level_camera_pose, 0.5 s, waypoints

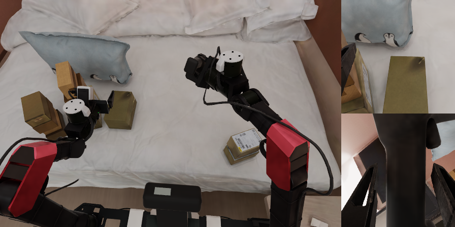R 82 488 499, -45 27 85, -40 79 -47, 44. L -282 584 452, 3 19 98, 100 6 -4, 97. Camera 919, -2 85 52, 100 2 0
R520622375455527585460579453044 L429646363503519598600506496097

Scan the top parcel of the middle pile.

R520622375455528585460579453000 L394638370466512593594500535098
